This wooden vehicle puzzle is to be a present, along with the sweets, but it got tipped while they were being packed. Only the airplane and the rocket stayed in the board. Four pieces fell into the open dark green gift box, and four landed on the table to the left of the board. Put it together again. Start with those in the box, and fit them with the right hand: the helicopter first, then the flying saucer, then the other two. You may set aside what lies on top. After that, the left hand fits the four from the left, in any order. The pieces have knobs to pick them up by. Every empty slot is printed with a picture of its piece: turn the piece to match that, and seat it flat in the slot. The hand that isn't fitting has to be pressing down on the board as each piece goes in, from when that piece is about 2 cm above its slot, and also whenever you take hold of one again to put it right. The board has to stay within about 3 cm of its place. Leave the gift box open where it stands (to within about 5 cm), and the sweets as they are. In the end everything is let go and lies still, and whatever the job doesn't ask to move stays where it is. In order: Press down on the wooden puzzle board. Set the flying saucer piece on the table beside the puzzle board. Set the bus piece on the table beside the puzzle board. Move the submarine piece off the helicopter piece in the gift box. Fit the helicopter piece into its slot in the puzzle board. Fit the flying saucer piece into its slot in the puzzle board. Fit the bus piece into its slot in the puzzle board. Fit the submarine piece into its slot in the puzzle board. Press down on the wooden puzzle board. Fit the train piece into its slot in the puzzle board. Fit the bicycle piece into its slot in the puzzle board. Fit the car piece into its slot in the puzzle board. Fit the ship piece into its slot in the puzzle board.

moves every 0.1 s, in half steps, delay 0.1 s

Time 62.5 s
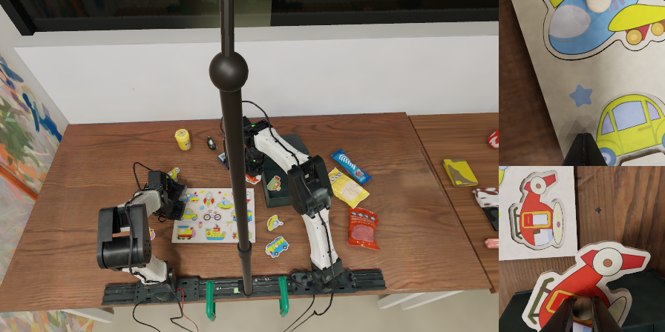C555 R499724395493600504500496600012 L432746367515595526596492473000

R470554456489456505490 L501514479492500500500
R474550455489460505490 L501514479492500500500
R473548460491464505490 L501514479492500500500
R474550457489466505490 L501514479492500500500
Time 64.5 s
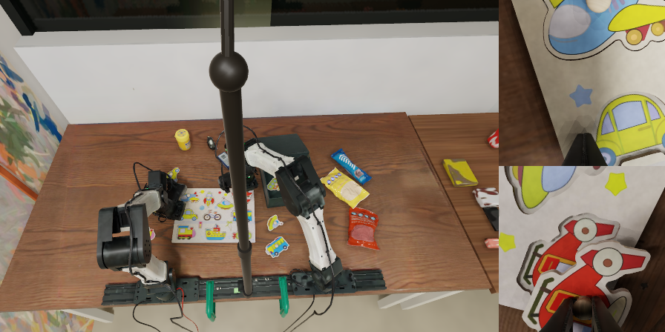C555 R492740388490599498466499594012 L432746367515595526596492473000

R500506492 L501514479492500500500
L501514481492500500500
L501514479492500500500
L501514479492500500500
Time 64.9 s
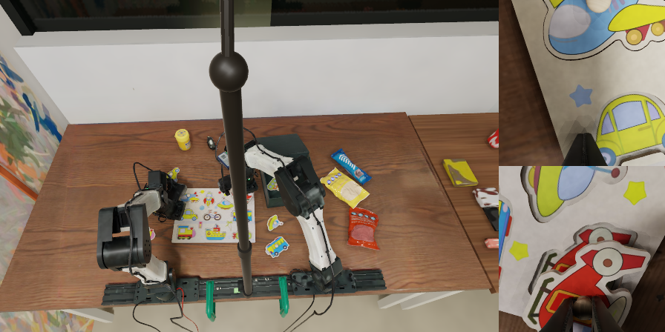C555 R492741386490599496465501594012 L432746367515595526596492473000

L501514479492500500500
R496506499 L501514479492500500500
R493512498 L501514479492500500500
R492516494 L501514479492500500500
R497516495 L501514479492500500500
R499516496 L501514479492500500500
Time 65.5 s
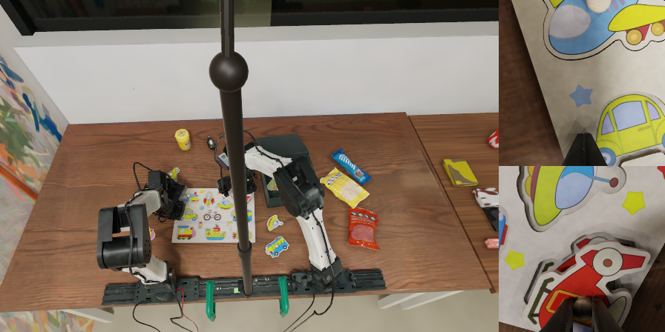C555 R491742385489599496464499593012 L432746367515595526596492473000

R501514498 L501514481492500500500
R503512497 L501514481492500500500
R503512497 L501514479492500500500
R503512497 L501514479492500500500
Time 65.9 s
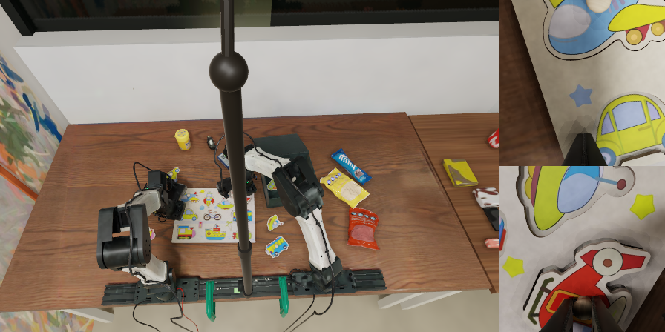C555 R491744385489599496464500593012 L432746367515595526596492473000

R505512497 L501514479492500500500
R505510495 L501514479492500500500
R503506497 L501514479492500500500
L501514481492500500500
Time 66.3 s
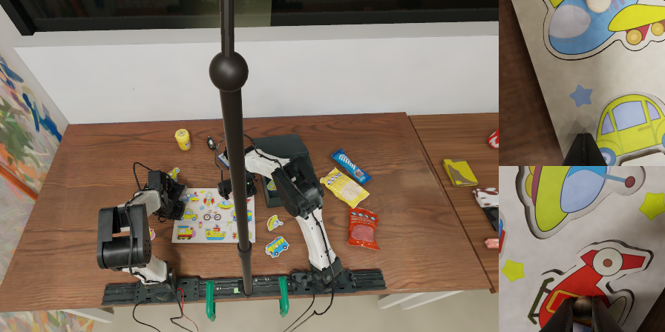C555 R491746384489599496464500593012 L432746367515595526596492473000

L501514481492500500500
L501514479492500500500
L501514479492500500500
L501514479492500500500
L501514479492500500500
L501514479492500500500
L501514481492500500500
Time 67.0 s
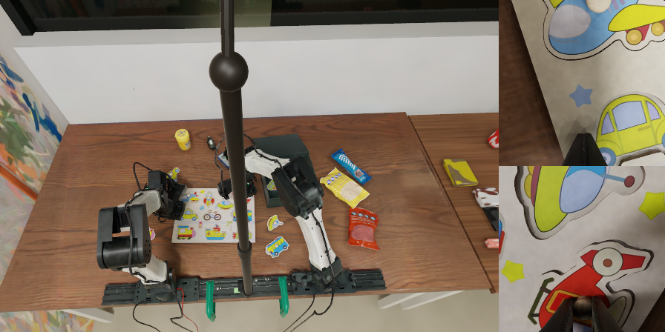C555 R491746384489599496464500593012 L432746367515595526596492473000

L501514481492500500500
L501514479492500500500
L501514479492500500500
R499496502500500500521 L501514481492500500500
R497490505502500501521 L501514481492500500500
R494482510505500503516 L501514479492500500500
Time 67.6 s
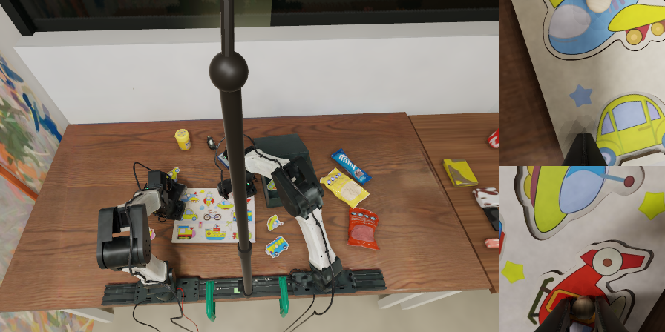C555 R491746384489599496465500594023 L432746367515595526596492473000

R491474515507500504500 L501514481492500500500
R491450515507508504500 L501514481492500500500
R493426512507516504500 L501514479492500500500
R509410502505530503509 L501514479492500500500
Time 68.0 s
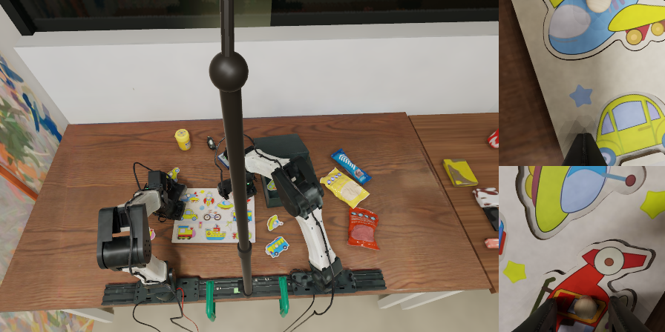C555 R491745383490599495466502594031 L432746367515595526596492473000

R522396498509540502509 L501514479492500500500
R539394490511546501505 L501514479492500500500
R553406482511548501500 L501514479492500500500
R553434482508540500500 L501514481492500500500
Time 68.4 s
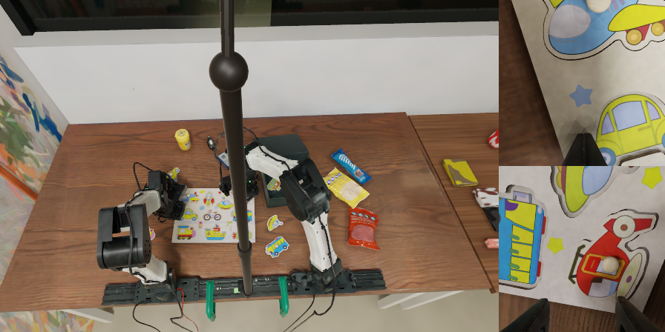C555 R495735379491599495483504598040 L432746367515595526596492473000

R556446477506540500500 L501514481492500500500
R563448471506542498500 L501514481492500500500
R555448475508536498500 L501514479492500500500
R555442475510538499500 L501514479492500500500
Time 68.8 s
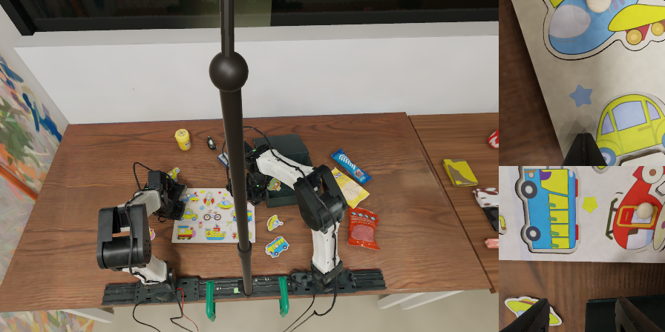C555 R503730372493600495501505600040 L432746367515595526596492473000

R560444468508540500500 L501514479492500500500
R555450473508536500500 L501514481492500500500
R557452472508538500500 L501514479492500500500
R562456467508542498500 L501514479492500500500
